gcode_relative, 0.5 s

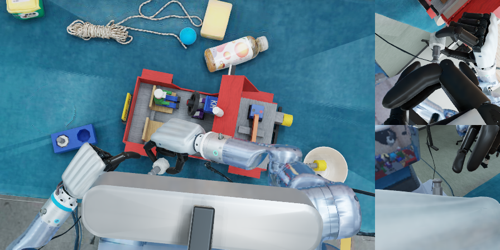R 276 70 213, -80 38 -46, 50 85 -17, 29, tips -31 98 112, -51 120 134, -53 87 95, -55 85 65, -70 83 53. L 258 132 253, -1 -94 -33, 73 -24 64, 57, tips 25 93 125, 45 136 141, 38 76 82, 48 74 63, 62 70 51. Camera 222 6 1112, 17 2 -99, 12 -99 0

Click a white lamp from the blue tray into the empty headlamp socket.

T1 G91 G1 X-3.9 Y-38.0 Z45.6 A0.3 B0.6 C1.6 S0.0
T2 G91 G1 X37.9 Y20.7 Z5.7 A1.7 B9.4 C2.5 S93.7
T2 M100 (thumb) 3.7 -10.2 9.2
T2 M100 (index) -1.7 18.1 -0.9
